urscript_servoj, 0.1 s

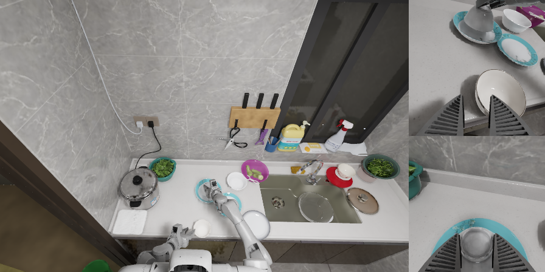R joints -36 -23 -27 -105 45 -54 -26, 648 -78 115, 73 21 -65, 27 -96 -1, 52. L joints 89 28 12 -146 -48 50 26, 334 38 92, 60 -39 -70, -27 -92 28, 42. Camera -116 -33 1420, 70 -1 -71, 1 -100 2
servoj([-0.6277, -0.3980, -0.4643, -1.8398, 0.7917, -0.9460, -0.4582]) # right
rq_move(144) # right
servoj([1.5541, 0.4921, 0.2142, -2.5489, -0.8352, 0.8658, 0.4503]) # left
rq_move(165) # left

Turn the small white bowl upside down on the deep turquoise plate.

servoj([-0.6285, -0.4024, -0.4993, -1.7694, 0.7526, -0.8678, -0.4215]) # right
rq_move(230) # right
servoj([1.5519, 0.4907, 0.2147, -2.5444, -0.8319, 0.8578, 0.4476]) # left
rq_move(164) # left
